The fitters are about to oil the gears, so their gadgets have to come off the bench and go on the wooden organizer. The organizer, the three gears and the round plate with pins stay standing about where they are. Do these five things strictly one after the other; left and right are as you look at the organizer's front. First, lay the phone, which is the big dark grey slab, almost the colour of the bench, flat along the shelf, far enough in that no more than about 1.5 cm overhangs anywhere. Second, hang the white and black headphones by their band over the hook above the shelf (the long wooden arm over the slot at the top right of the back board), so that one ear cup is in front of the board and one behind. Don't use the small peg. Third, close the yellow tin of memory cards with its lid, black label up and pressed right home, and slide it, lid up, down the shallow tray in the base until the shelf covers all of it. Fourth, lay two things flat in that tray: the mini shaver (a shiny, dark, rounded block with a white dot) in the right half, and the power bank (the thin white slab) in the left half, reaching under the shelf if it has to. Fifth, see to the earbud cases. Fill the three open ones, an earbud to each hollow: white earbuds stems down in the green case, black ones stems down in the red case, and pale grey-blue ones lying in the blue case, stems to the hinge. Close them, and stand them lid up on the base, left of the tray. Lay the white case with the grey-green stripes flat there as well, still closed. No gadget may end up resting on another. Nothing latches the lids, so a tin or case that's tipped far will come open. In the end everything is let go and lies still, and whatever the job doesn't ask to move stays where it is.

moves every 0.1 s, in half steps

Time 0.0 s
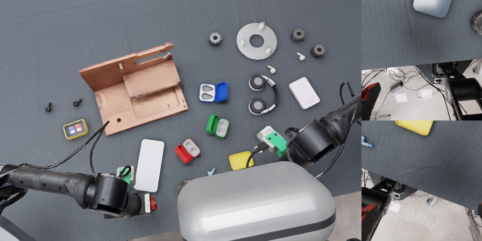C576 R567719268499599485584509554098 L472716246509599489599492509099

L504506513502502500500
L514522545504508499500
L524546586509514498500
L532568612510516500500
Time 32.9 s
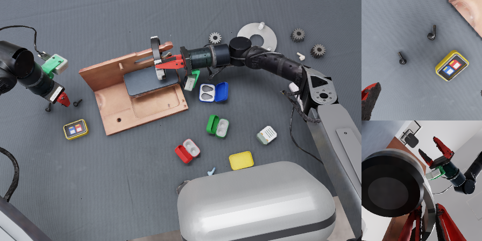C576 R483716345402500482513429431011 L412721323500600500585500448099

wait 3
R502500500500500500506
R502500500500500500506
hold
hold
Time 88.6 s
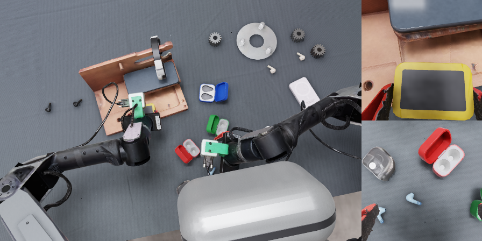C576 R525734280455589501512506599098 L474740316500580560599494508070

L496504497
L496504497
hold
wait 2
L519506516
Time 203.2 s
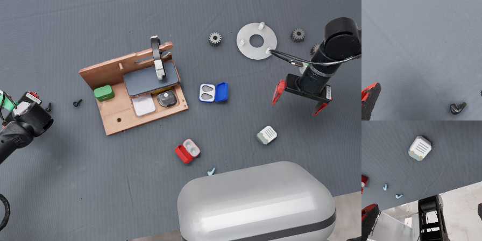C576 R575709309488593464595500470098 L382732317443575534552500586099

L506500503
hold
hold
hold
R500500500500500500460
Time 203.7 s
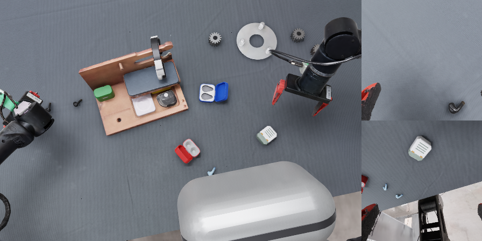C576 R575709309488593464595500470091 L382732317444575534552500585099

R500500500500500500460
R500500500500500500460
R500500500500500500469
R500500500500500500482
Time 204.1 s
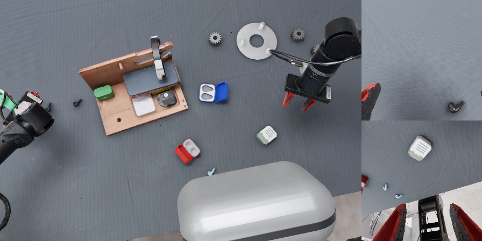C576 R575709309488593464595500470041 L382732317444575534552500585099

R500500500500500500494
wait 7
R498504498500498500500
R497516493502488500500
R492534488506472501500
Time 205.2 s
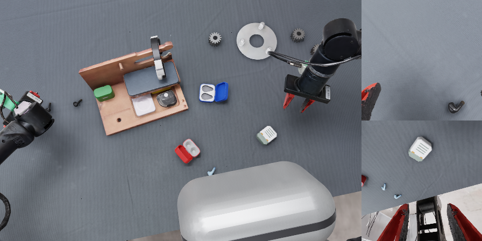C576 R575710308490593465597502475035 L382732317444575534552500585099

R486552479508458502500
R477566469509446504500
R473576460509436506500
R465582450509428508500
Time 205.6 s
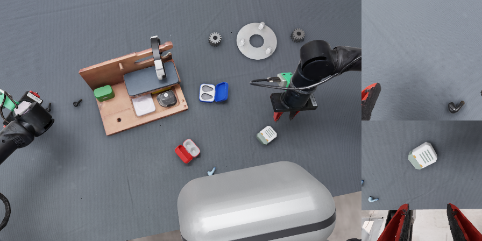C576 R572720305498596471599505509035 L382732317444575534552500585099

R456586443510420512500
R450584433509414516500
R441580424509412518500
R435574416508412522500
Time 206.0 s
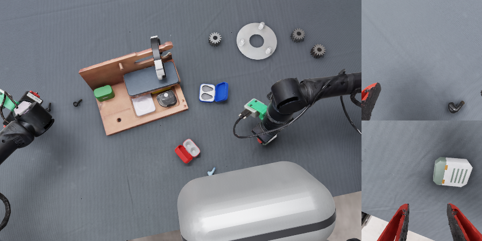C576 R562737293501599483571511570035 L382732317444575534552500585099

R428566407507410526500
R425554402508414530500
R421542399508420532500
R423530400508426532500
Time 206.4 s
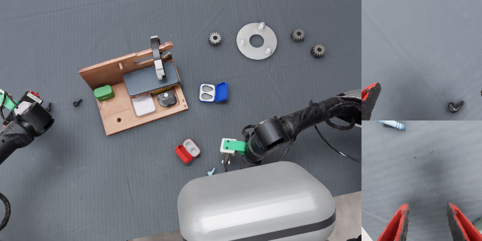C576 R547747278489599490516512598035 L382732317444575534552500585099

R425518402508434532500
R432506408506442532500
R440498417505452527500
R452494432506464523500
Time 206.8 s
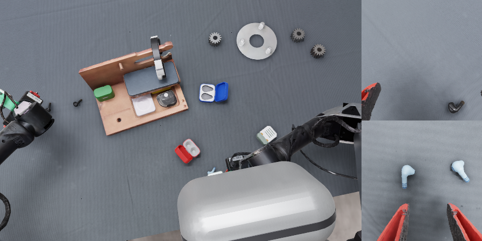C576 R535748263473596490476504597035 L382732317444575534552500585099

R463494446504474519500
R479496463502484513500
R491498482499494504500
R497498493
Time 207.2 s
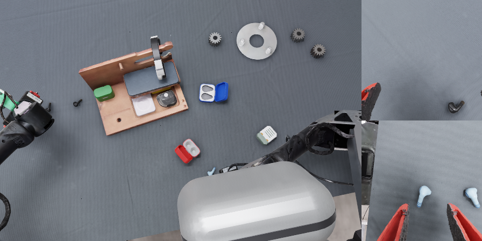C576 R531747257468594488467500594035 L382732317444575534552500585099

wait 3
R498508500
R496514499500498500500
R494518497
R494518497
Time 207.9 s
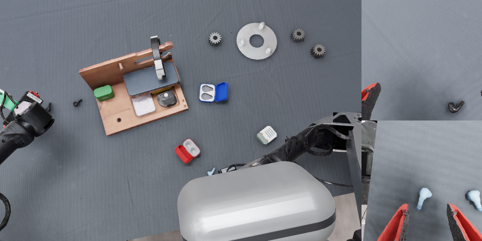C576 R531749257468594488466500594035 L382732317444575534552500585099

R495518495500498500500
R495518495
R495518495
R496518497
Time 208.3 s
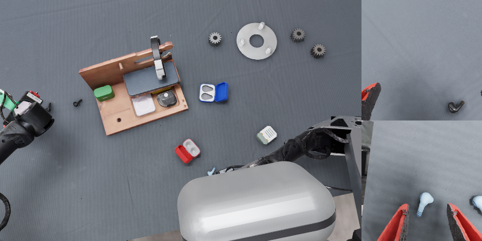C576 R530752257468594488465500594035 L382732317444575534552500585099

R496518497
R494518497
R494520497
R494520497
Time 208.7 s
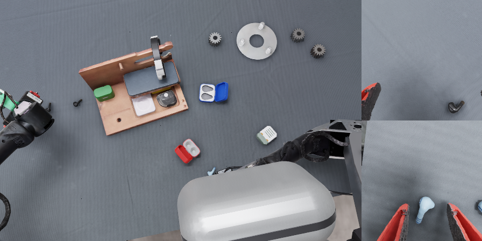C576 R529755256468594488465500594035 L382732317444575534552500585099

R496512497
R496504497
hold
hold
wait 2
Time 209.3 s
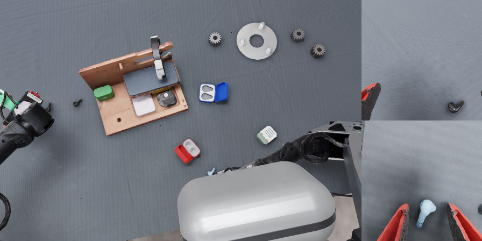C576 R529756256468594488465500594035 L382732317444575534552500585099

R500502500500498502465
R500502500500498502465
R502502500500500500480
R502502500500500500485
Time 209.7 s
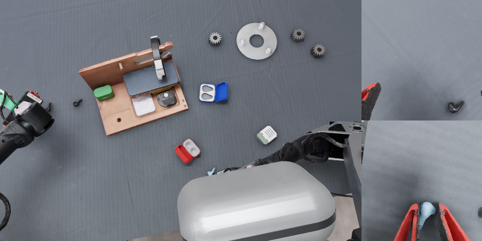C576 R528756256467594487464500593016 L382732317444575534552500585099

R502502500500500500485
R502502502500500500485
R501482504
R503460507
R501434527
R496418550
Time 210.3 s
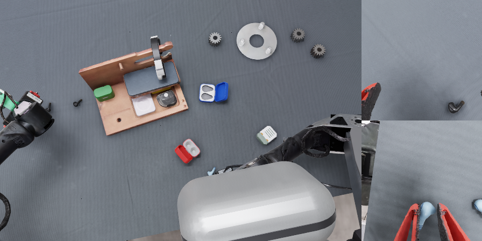C576 R529749257468594485464503593016 L382732317444575534552500585099

R494408574506500501490
R492404584506500501490
R494438562508500500490
R497472536508502500490
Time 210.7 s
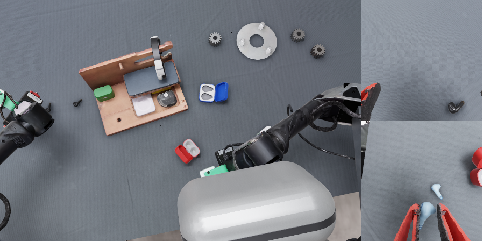C576 R528735268468594487464500593016 L382732317444575534552500585099

R500494508
hold
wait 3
R499500504
R495506517500500498490
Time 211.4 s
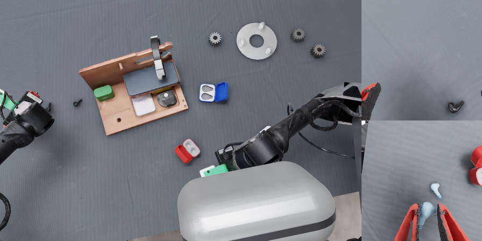C576 R528736269469594487464501593016 L382732317444575534552500585099

R491514539501498496490
R483520556499498494490
R478524573500500492490
R473526587501498494490
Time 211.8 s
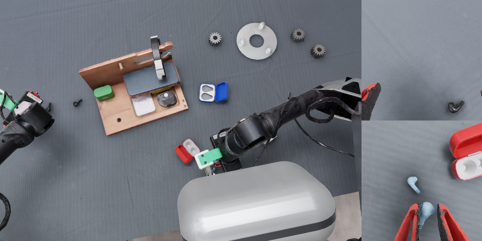C576 R526740279473595486464503593016 L382732317444575534552500585099

R471524596499498496490
R475522607
R478518616498504498490
R481514619
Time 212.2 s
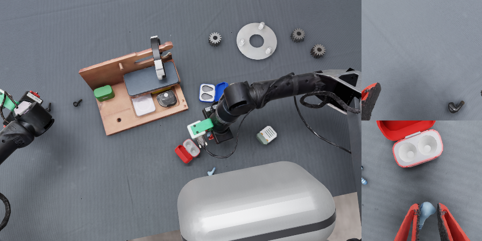C576 R523746302476596485463506593016 L382732317444575534552500585099

R481508621499504504490
R484502617501506506490
R491498612503508507490
R495494603505506507490
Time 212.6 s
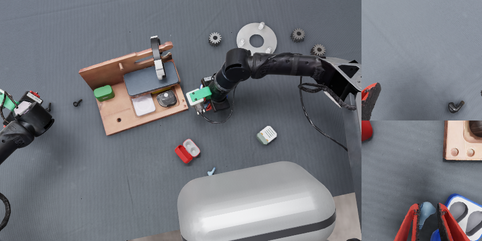C576 R522747325472595486466504594016 L382732317444575534552500585099

R496492593505506507490
R498490577505504507490
R495490556503504507490
R494492531
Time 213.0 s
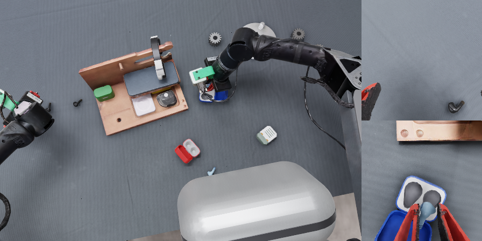C576 R523746339468594489469501595016 L382732317444575534552500585099

R491494513
R491496502
R490496498
R492496498
R494496499
R492496498
R494498499
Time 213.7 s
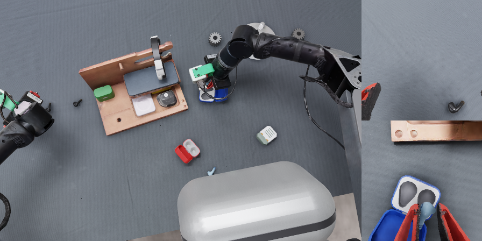C576 R522746340468594489469501595015 L382732317444575534552500585099

R496498499
hold
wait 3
R502512500504500501490
R504524499506500501490
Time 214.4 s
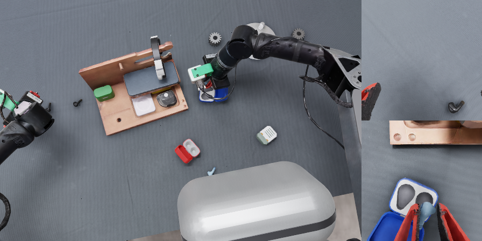C576 R521746340467594491468498595015 L382732317444575534552500585099

R505530497506500501490
R507534495504502499490
R509528498
R505522497
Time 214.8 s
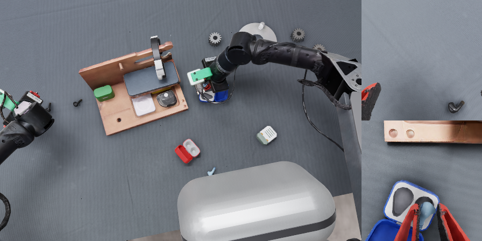C576 R521750340466594494468495595015 L382732317444575534552500585099

R504514499
R504510501
R504508501
R504506501
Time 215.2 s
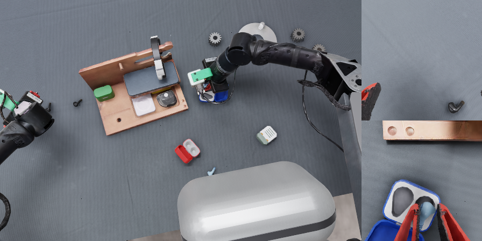C576 R521751340467594494469495595015 L382732317444575534552500585099

R504506499500500500514
R504506499500500500510
R504506499500500500507
R502504500
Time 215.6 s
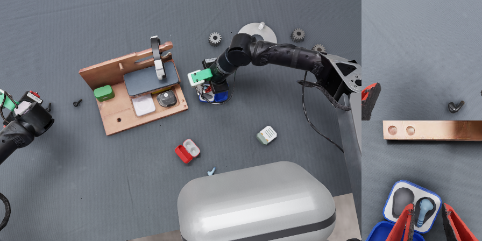C576 R521751340466594493469495595025 L382732317444575534552500585099

hold
hold
R506484501
R510468502
R513448496500500498509
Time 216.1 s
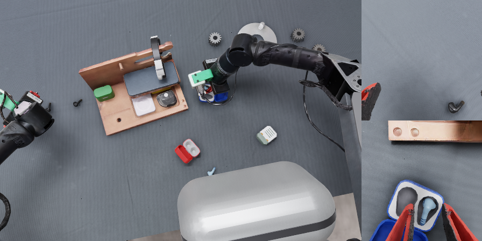C576 R522749339466594493468496595027 L382732317444575534552500585099

R515432495500502498509
R510422480502500500506
R511420465
R510420457
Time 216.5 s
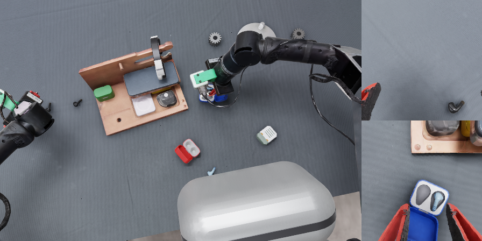C576 R522738334466594493469496595034 L382732317444575534552500585099

R511422455
R509448475
R509476496
R507494505
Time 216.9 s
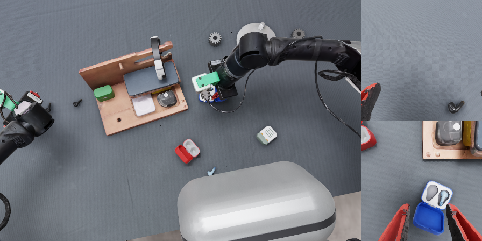C576 R523728328466594494468495595034 L382732317444575534552500585099

R506498501
R504498499
R504498499
hold
hold
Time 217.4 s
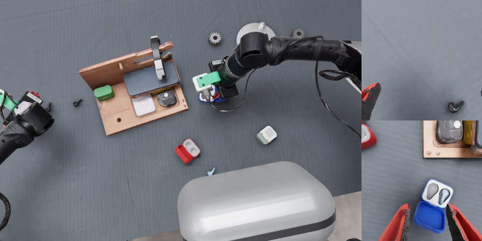C576 R524728328466594494468495595034 L382732317444575534552500585099

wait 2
R497514475498488498500
R493548409498458491500
R490582329494422489500
R489600268489396492500
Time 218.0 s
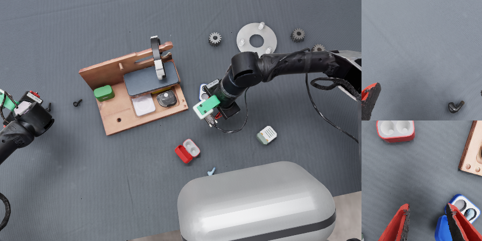C576 R525736308477596483436498577034 L382732317444575534552500585099

R494588255486392499500
R501562284487408504500
R502536354491440506500
R497516430495474505500
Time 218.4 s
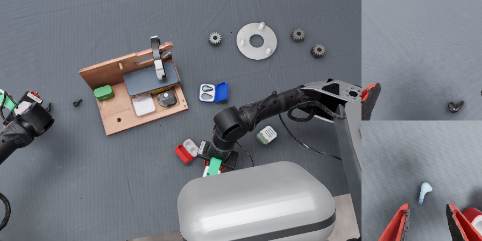C576 R526746274489594467406500533034 L382732317444575534552500585099

R496506481498494502500
R496502497
R496502497
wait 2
R496512499
R496520499
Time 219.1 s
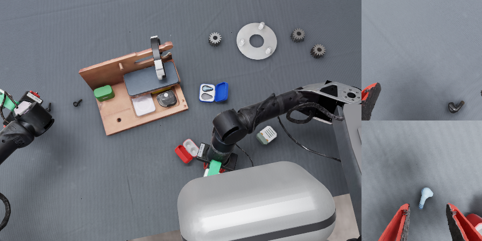C576 R525748273489594467405500532034 L382732317444575534552500585099

R494526497500498500500
R495526493
R495524493
R498520491
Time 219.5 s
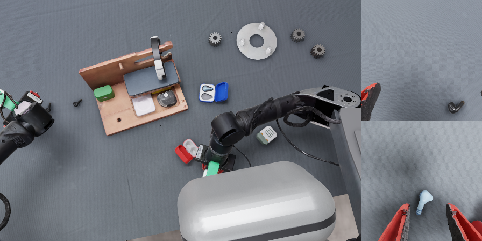C576 R525751273489594467405500531034 L382732317444575534552500585099

R497520493
R497520493
R497520493
R498518491
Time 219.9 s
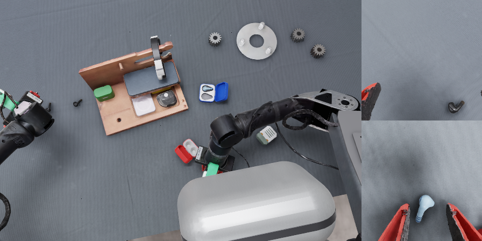C576 R524755272489594467405500531034 L382732317444575534552500585099

R497512493
R499506496
R498502498
hold
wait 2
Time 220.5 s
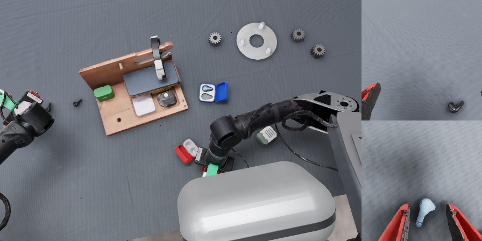C576 R524756272489594467405500531034 L382732317444575534552500585099

R498502498500498500466
R500502498500500500466
R500502500500500500480
R500502500500500500485
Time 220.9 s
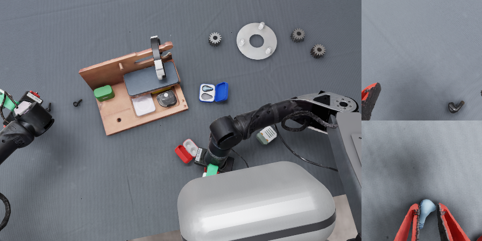C576 R524756271489594467405500531016 L382732317444575534552500585099

R500500500500500500485
R500500500500500500485
R502486502
R504472503
R502454513
R497442526
R497434546
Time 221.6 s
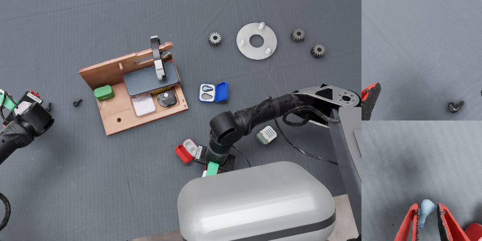C576 R524750272490593466405501530016 L382732317444575534552500585099

R497428558
R498452544
R499478526
R501492506
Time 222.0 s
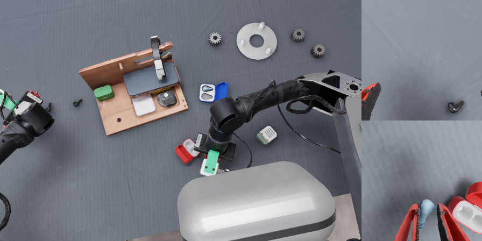C576 R524741279490594468405500530016 L382732317444575534552500585099

R502496502
R502496502
hold
hold
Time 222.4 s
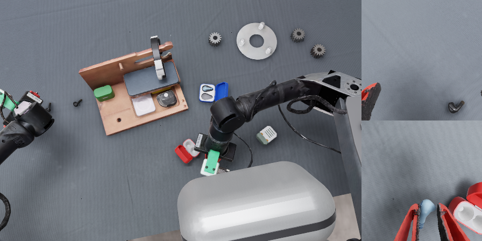C576 R524741279490594467405500530015 L382732317444575534552500585099

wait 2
R495502513500508500490
R487508548500528498490
R478514596501554496490
R475518640501574496490
